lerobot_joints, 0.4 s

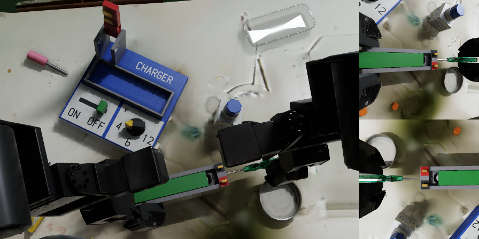R joints -111 -45 141 -127 -44 44 22, 323 -208 58, -1 6 -100, 97 23 0, 13. L joints -38 43 -72 -127 42 60 -3, 279 -22 34, 13 -56 -82, -97 -23 0, 40. Camera 139 7 857, 31 -8 -95, -2 -100 8
{"right_j1.pos": -110.9, "right_j2.pos": -44.9, "right_j3.pos": 141.0, "right_j4.pos": -126.7, "right_j5.pos": -44.5, "right_j6.pos": 43.5, "right_j7.pos": 22.1, "right_grip.pos": 15, "left_j1.pos": -37.6, "left_j2.pos": 43.3, "left_j3.pos": -71.6, "left_j4.pos": -127.4, "left_j5.pos": 42.3, "left_j6.pos": 59.5, "left_j7.pos": -2.7, "left_grip.pos": 48}

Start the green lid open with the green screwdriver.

{"right_j1.pos": -111.2, "right_j2.pos": -46.9, "right_j3.pos": 141.7, "right_j4.pos": -126.6, "right_j5.pos": -41.9, "right_j6.pos": 42.8, "right_j7.pos": 23.8, "right_grip.pos": 0, "left_j1.pos": -37.6, "left_j2.pos": 43.3, "left_j3.pos": -71.6, "left_j4.pos": -127.4, "left_j5.pos": 42.3, "left_j6.pos": 59.5, "left_j7.pos": -2.7, "left_grip.pos": 34}
